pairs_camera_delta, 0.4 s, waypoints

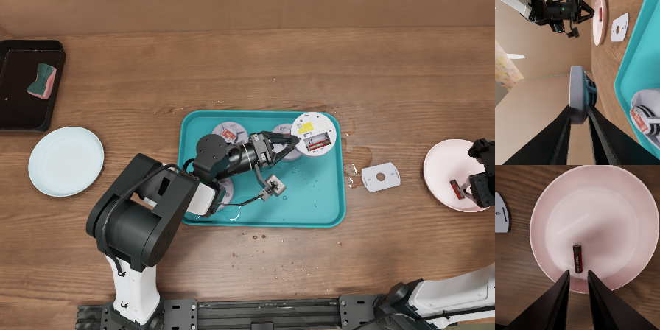R 507 56 776, -5 18 98, 97 -23 9, 26. L 96 -48 724, 94 -31 11, -4 21 98, 23. Camera 809, -1 -33 -94

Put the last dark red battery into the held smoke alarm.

R: position x=+0 y=+8 z=+16 rotation rx=+0.0 ry=-0.5 rz=-2.9 grip=+1 | L: position x=+0 y=+0 z=+0 rotation rx=-0.1 ry=-0.2 rz=-0.3 grip=-23
